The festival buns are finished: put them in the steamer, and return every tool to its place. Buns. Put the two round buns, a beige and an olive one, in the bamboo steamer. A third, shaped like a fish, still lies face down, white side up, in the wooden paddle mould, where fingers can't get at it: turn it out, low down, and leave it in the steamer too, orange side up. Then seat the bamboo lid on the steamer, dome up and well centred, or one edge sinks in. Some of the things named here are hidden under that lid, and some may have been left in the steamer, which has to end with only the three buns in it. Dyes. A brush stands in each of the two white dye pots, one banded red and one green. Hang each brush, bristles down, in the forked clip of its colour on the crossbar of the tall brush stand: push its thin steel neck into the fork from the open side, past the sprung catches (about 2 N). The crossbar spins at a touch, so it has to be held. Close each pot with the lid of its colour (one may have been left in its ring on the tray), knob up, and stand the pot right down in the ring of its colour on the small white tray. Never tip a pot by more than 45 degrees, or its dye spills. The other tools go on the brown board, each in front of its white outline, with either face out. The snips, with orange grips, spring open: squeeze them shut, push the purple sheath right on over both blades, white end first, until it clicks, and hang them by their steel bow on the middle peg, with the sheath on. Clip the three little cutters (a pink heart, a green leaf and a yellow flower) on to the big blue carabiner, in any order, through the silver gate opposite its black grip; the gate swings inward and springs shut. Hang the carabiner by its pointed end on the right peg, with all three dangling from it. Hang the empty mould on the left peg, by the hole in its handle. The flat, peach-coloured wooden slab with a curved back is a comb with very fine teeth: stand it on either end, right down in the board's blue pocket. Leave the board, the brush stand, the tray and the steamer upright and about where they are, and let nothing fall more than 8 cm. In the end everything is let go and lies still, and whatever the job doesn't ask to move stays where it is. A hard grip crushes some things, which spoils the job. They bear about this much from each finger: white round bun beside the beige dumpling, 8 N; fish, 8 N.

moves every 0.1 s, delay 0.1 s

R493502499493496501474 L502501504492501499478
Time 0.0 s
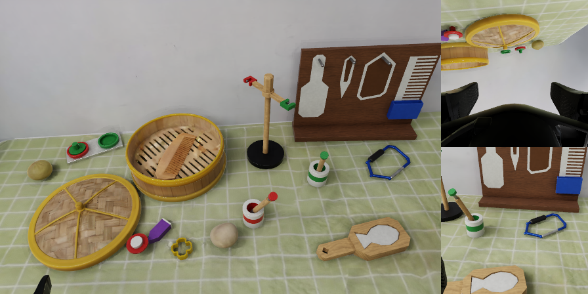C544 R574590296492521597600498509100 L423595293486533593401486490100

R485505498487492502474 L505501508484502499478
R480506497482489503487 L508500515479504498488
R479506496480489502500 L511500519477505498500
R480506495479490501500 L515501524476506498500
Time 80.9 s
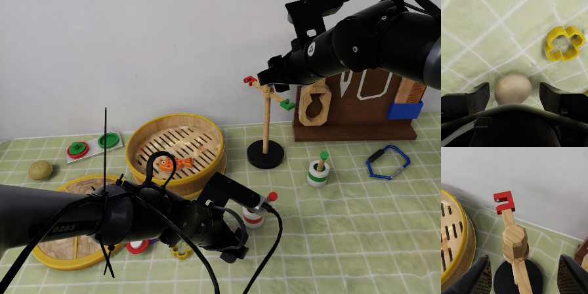C544 R521577374471565570592500539042 L493630327528589536422499562068

R498497497 L499501499499500501495
R499499498 L499501499499500500495
L499500500500500500495
L500500499500500500495
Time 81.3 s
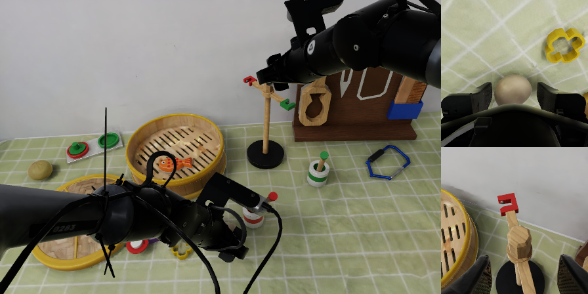C544 R521576373470565570592500539042 L493630327528589536421500562061

hold
hold
hold
hold
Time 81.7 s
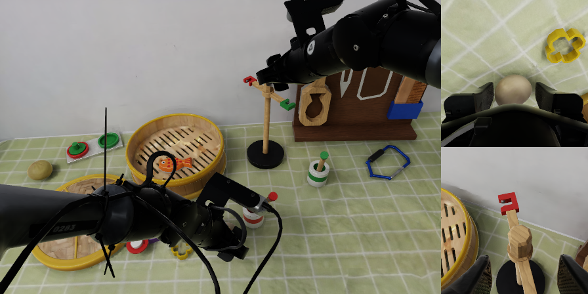C544 R521576373470565570592500539042 L493630327528589536421500561057

hold
L499500500500501500495
L499500500500500500495
L500500500500501500495
L500500500500500500495
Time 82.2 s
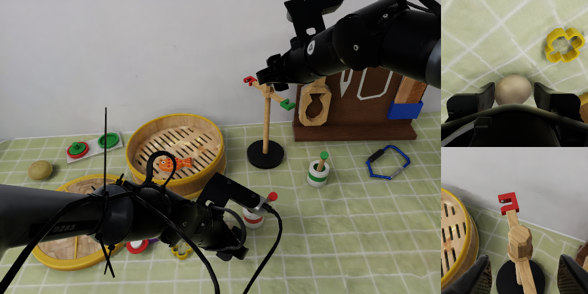C544 R521576373470565570592500539042 L493630327528589536422500562053

L500500500500500500495
hold
hold
hold
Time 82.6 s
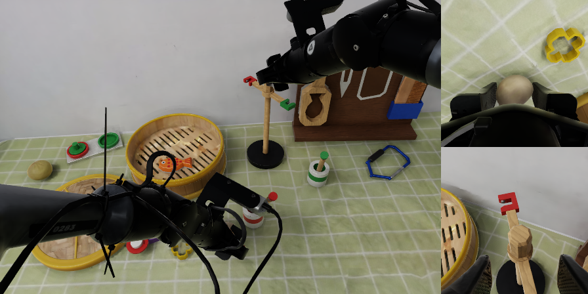C544 R521576373470565570592500539042 L493630327528589536422500562048

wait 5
L500500500500500500495
L500500500500500500495
hold
hold
hold
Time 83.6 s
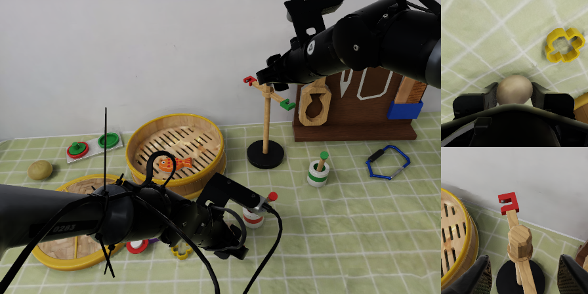C544 R521576373470565570592500539042 L493630327528589536422500562043

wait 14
L500491500
L500481500
L500474500
L502470502
L502477503
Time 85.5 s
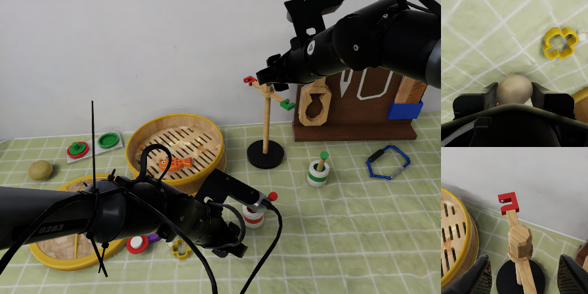C544 R521576373470565570592500539042 L493626326528590535422500562043

L502486503
L502492503
L502494503
L502494504
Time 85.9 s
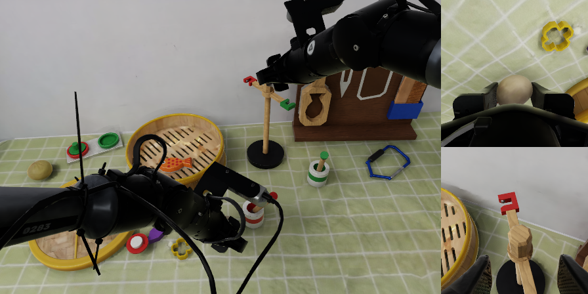C544 R521576373470565570592500539042 L493623326527590534422500562043

L502494504
L502494503
L501496502
L501498501
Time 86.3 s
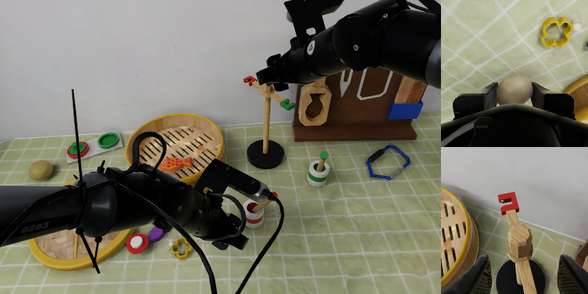C544 R521576373470565570592500539042 L493622327528589535422500562043

hold
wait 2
L497492512
L494484524500499500500
L489474541501499500500
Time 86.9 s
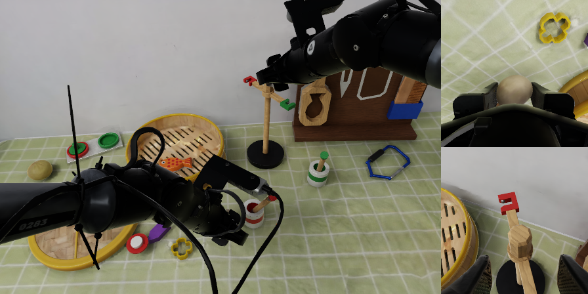C544 R521576373470565570592500539042 L493620329528589536421500562043

L487471550500498500500
L487476548
L489482541498499500500
L490487535
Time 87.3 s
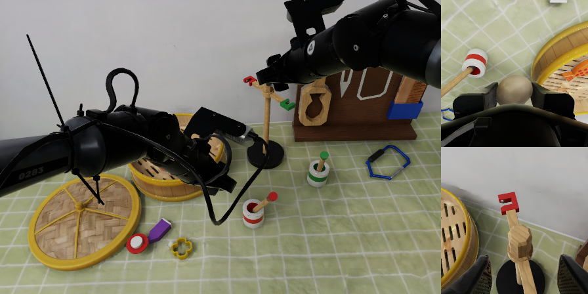C544 R521576373470565570592500539042 L489609346528588540420499559043

L494494524
L493498526498499500500
L493500531
L491500538
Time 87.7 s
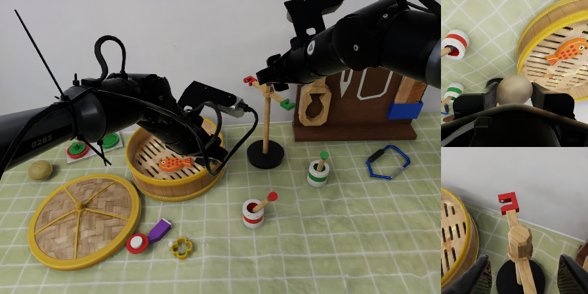C544 R521576373470565570592500539042 L486604356527588539419499559043

L493502529
L493507529498499500500
L493511532
L491513538498499500500
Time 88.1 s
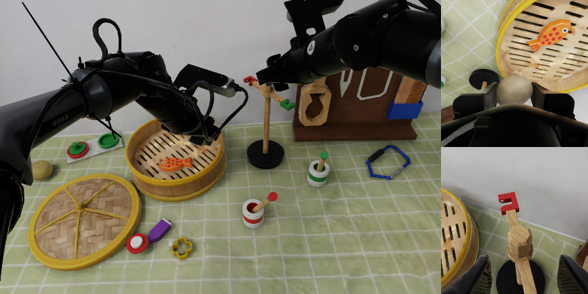C544 R521576373470565570592500539042 L483604368526588540418498557043

L492513528
L493515528497499499500
L494517531
L493519534
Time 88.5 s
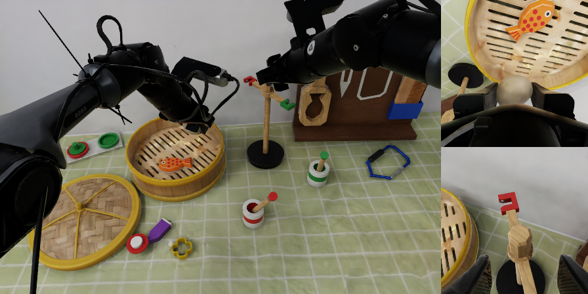C544 R521576373470565570592500539042 L480606380525588540417498556043

L494517524
L497522513498500500500
L501524506
L502525504
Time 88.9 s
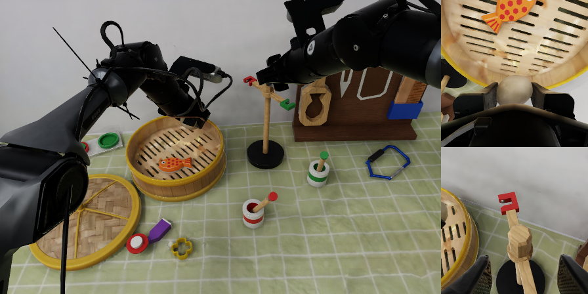C544 R521576373470565570592500539042 L477611387525589539416499555043

L502521504
L502519503
L503518502
L503518501
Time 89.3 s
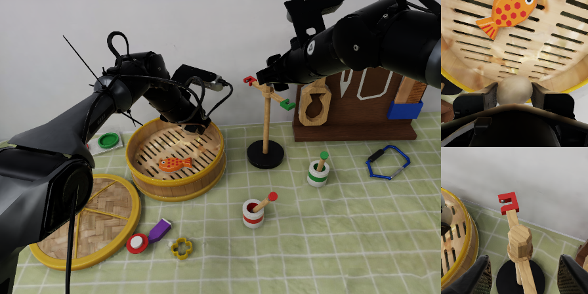C544 R521576373470565570592500539042 L477616388524589539416499555043

L503518501
L503518500
L503517500
L503516500
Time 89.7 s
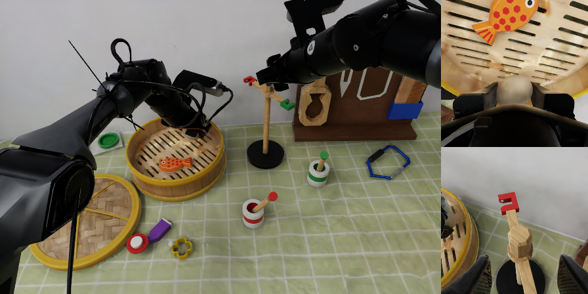C544 R521576373470565570592500539042 L477619388524589539416499555043

L503512500
L503510500
L503509500
L503508500
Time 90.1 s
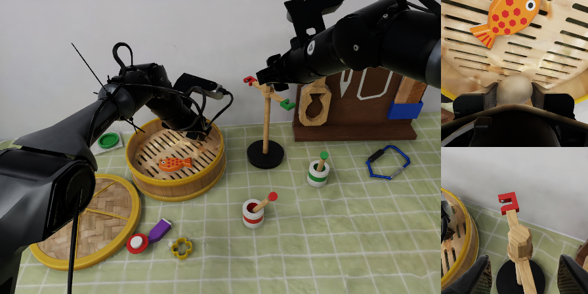C544 R521576373470565570592500539042 L477621389524589539416499555043

L503508499
L503508499
L502507500
L502504500
L501502500
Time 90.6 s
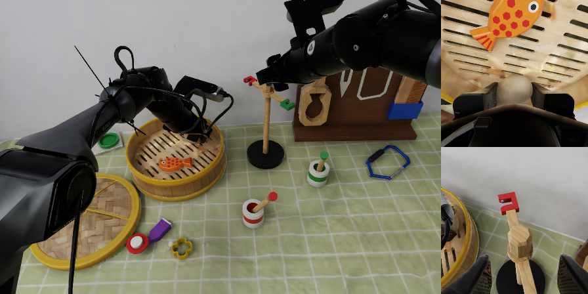C544 R521576373470565570592500539042 L478623388525589538417500555043

hold
hold
L500500500500500500517
L500500500500500500517
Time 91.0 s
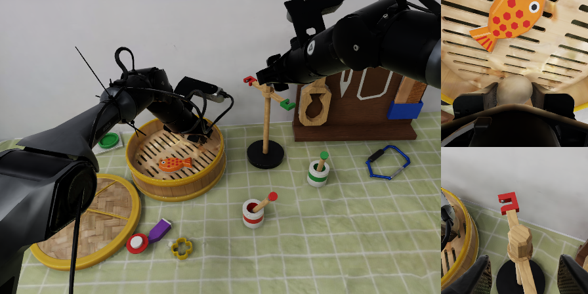C544 R521576373470565570592500539042 L478623388525589538417500555047

L500500500500500500509
L500500500
L500500499
hold
L501485499
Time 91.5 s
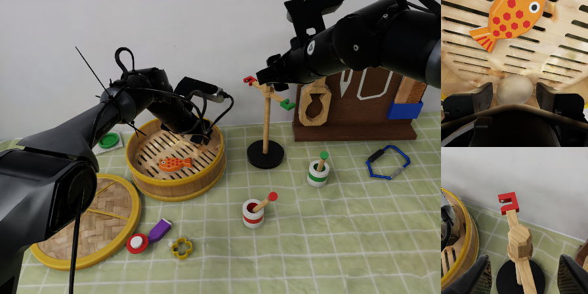C544 R521576373470565570592500539042 L478623388525589538417500555059

L501469500
L487457498499498500523
L472452496499496500523
L457464494499493501512
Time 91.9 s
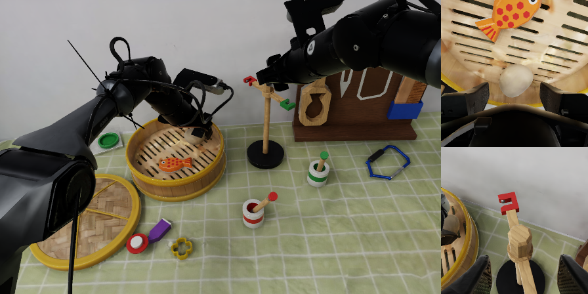C544 R521576373470565570592500539042 L477616388526589538417501555075

L450478495499492501500
L450491493498492501500
L465497495498495501500
L466496496499495501500
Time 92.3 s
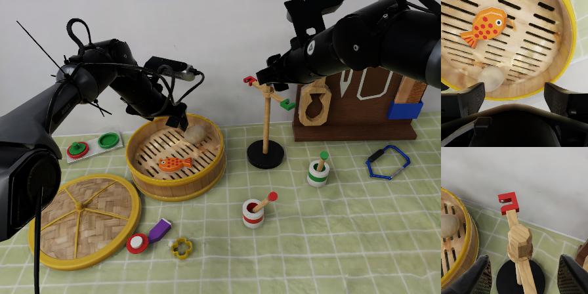C544 R521576373470565570592500539042 L462610387522590538412501548082

L464493496500495501500
L458492495500494500500
L466492498500495500500
L466493498500495500500
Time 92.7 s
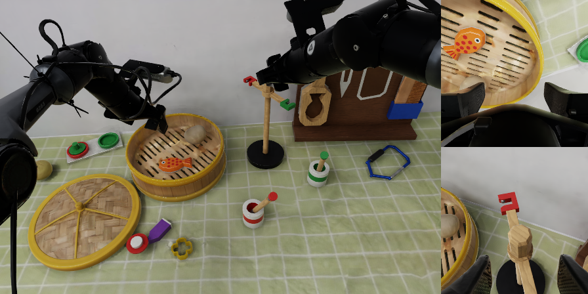C544 R521576373470565570592500539042 L451610385519591537410501543082

L464494496500494500500
L459494493499494500500
L467494495500495500500
L466494496500495501500
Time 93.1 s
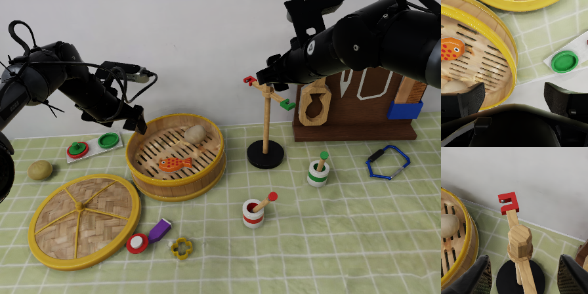C544 R521576373470565570592500539042 L439609384517591538407502537082

L464494495499494501500
L459495494499493500500
L466495493499495500500
L466498491498494500500
